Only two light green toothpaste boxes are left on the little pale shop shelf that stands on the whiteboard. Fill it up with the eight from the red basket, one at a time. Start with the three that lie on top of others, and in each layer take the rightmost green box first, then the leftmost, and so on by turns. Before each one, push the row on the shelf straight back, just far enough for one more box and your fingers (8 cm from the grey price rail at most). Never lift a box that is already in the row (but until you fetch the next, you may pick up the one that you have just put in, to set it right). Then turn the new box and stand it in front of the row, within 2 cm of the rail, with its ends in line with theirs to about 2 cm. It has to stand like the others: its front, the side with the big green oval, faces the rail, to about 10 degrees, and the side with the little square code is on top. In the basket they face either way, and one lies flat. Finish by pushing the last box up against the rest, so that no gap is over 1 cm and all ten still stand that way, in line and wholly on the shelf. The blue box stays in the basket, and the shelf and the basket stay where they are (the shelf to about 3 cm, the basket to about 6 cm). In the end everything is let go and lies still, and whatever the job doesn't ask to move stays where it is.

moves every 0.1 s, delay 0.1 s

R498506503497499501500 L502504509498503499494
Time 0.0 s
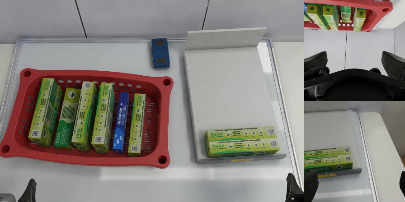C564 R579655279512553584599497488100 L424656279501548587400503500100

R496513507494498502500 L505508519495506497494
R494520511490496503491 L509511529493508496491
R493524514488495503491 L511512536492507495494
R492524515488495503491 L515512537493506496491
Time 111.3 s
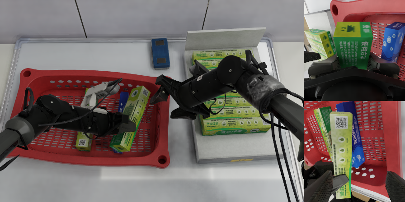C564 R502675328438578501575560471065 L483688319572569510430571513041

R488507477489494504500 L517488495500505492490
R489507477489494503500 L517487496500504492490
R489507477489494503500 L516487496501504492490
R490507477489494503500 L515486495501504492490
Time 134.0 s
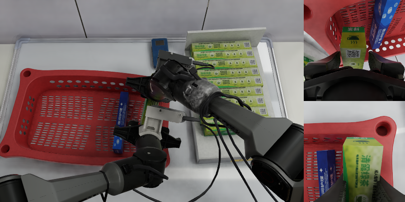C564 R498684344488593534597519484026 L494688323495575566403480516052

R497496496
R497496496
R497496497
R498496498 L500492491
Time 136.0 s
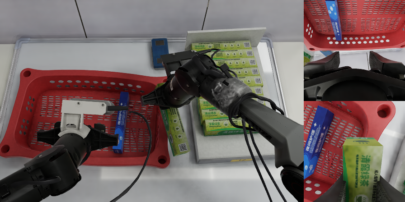C564 R507678332482596520594512531026 L457664313500579562400495505054

R523511477499477495490 L459490493497496497500
R522511477499476496490 L463491493498497497500
R522511476499476496490 L466492494498497497500
R522511475499476496490 L479498495498498498500
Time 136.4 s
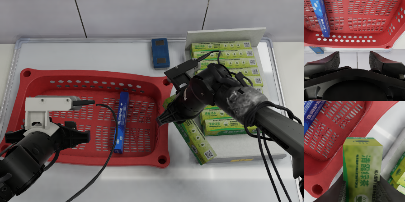C564 R514680324483598514583507555026 L444659311500579561400499500054

R522511473498477496490 L490502496
R523512472498477497490 L498505497
R524512471497477497490 L500505498
R525513472497476496490 L500505498
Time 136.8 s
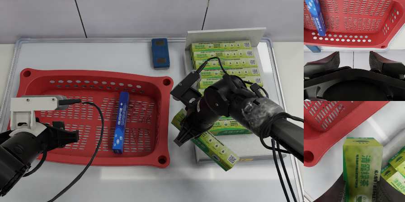C564 R522682315484598508565504576026 L440657310500580561400500499054

R525513474497476496490 L500504499
R526514478497476496490 L500504499
R526515482497476496490 L500502500
R526515488498476495490
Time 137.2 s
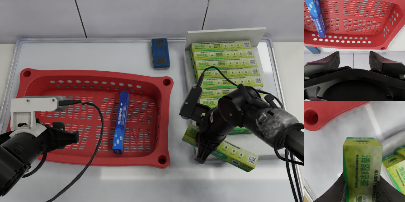C564 R530684308486599503542503591026 L440658310500580559400501499054

R526515493499476495490
R525515497500478495490
R523514500500481496490
R520512501500484496490
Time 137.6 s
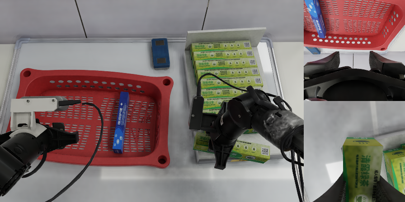C564 R537688307489599500517502599026 L440658310500581559400501499054

R514510502500490497490
R511510502500492497490
R510511502500494498490
R510512501499494498490
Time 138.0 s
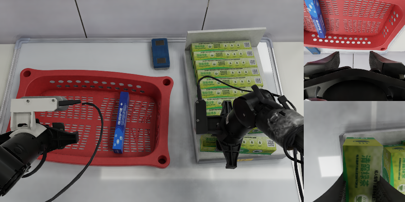C564 R541689308491600501504500600026 L440658310500581559400501499054

R511513501499494498490
R511513501499494497490
R509513501498495497490
R507512499498497497490
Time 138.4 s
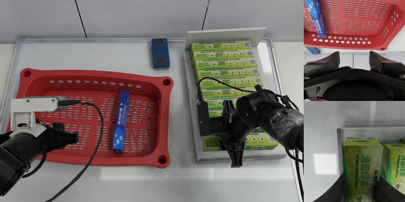C564 R543690309492600502497498600026 L440658310500581559400501499054

R505511498498499498490
R504509498
R504509498
R504509498
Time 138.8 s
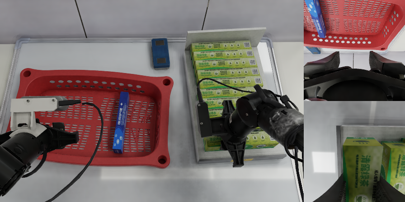C564 R544691309492600502495498600026 L440658310500580559400501499054

R503508498
R502505499
R501502499
hold
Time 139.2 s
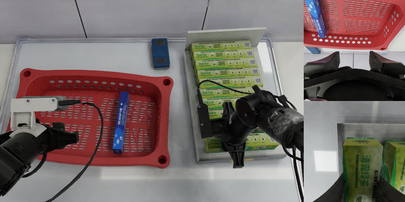C564 R544692309493600500495500600026 L440658310500580559400501499054

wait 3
R502509501500500501490 L501500500
R505518502499499501490
R504522502
R501520501
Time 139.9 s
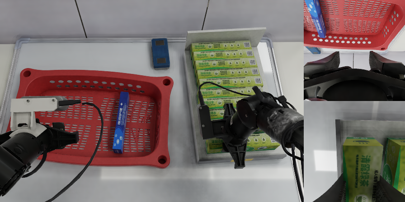C564 R546696309494600500494500600026 L440658310500580559400501499054

R498513500
R497508500
R497504500500501502525
R497504500500501502525
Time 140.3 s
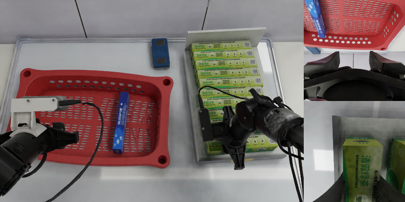C564 R546700309494600499493500600029 L440659310500581559400501499054

R498503499500501501518
R498502498
R498502498
R498501498
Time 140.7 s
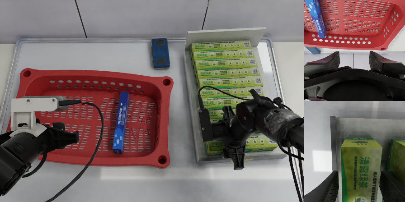C564 R546700310493600500493499600050 L440659310500581559400501499054

R499501499
R499489498
R499478498
R500467498500503501500
R500460497502506501500
R502468494503513501500
R503478491504519502500
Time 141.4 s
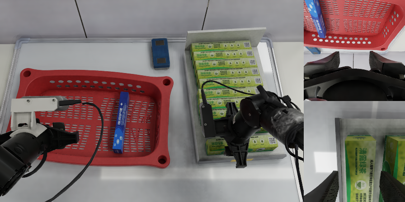C564 R546693309492600501498499600050 L440659310500581559400501499054

R505487490505523502500
R506492488505525502500
R507494490506525502500
R506494492507525502500
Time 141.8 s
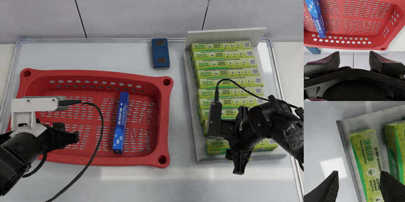C564 R547689305491599506523496597050 L440659310500581559400501499054

R507494492507524503506
R507494492507524503506
R508495492507525503505
R508496492507525503500
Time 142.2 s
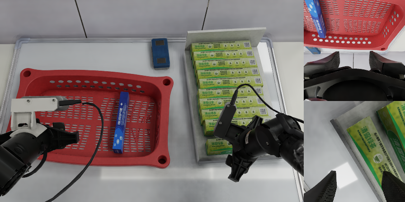C564 R549688301492599514549492587055 L440659310500581559400501499054

R508497491506525503500
R508498491506525504500
R508501492506525504506
R508503493506525505506
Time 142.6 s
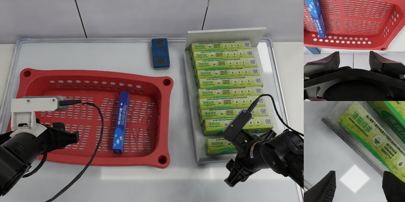C564 R552689297494598520572490569058 L440659310500581559400501499054

R508505496506524505506
R508506498506524505500
R507508502506524505500
R507509505506524506500
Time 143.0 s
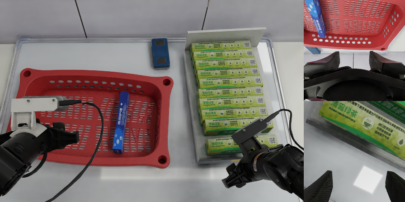C564 R554692294497597525589491546064 L440659310500581559400501499054

R506510509506524506500
R506512511506524506500
R505512515505523506500
R505513517504520506500
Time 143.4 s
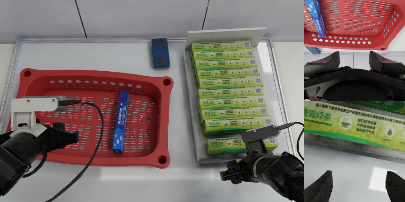C564 R556696296498595531598495520064 L440659310500581559400501499054

R503509521503513504500
R502506524502506502500
R501502528
R499498532
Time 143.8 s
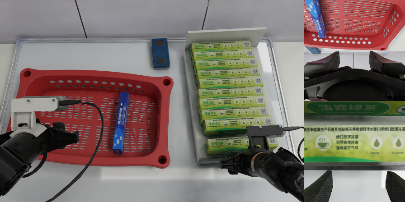C564 R557700302500595532600499504064 L440659310500581559400501499054

R497496530
R497496527
R497496519
R498496513
